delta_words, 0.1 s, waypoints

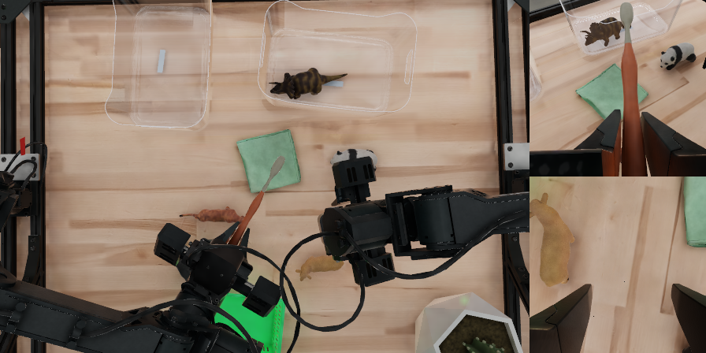R 117 764 -47, -34 94 -7, -19 1 98, 53. L -47 698 -60, 39 63 68, 87 0 -50, 13. Camera 870, -1 100 4, 100 1 0

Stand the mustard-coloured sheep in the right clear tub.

R right 6 down 3 near 48 cw 1 tipright 1 close 1 L right 0 tipaway 0 close 13
